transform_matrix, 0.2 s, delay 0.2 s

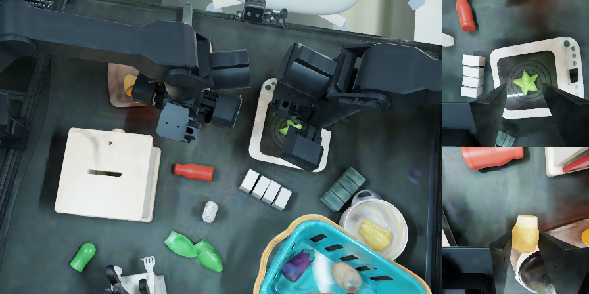R -81 -95 59, 0 0 -100, -18 -98 0, 29. L -67 104 95, 2 -26 -96, -97 23 -9, 46. Camera 147 -3 768, -23 -3 -97, -13 99 0
right matrix: 0.984 -0.177 0.004 -0.081 -0.177 -0.984 -0.003 -0.095 0.005 0.002 -1.000 0.059; gripper: 0.029
left matrix: -0.244 -0.970 0.023 -0.067 -0.937 0.229 -0.263 0.104 0.250 -0.086 -0.964 0.095; gripper: 0.046

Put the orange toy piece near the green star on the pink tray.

right matrix: 0.991 0.136 0.014 -0.090 0.136 -0.991 -0.003 -0.106 0.013 0.005 -1.000 0.082; gripper: 0.023
left matrix: -0.242 -0.970 0.024 -0.067 -0.938 0.228 -0.263 0.104 0.249 -0.086 -0.965 0.096
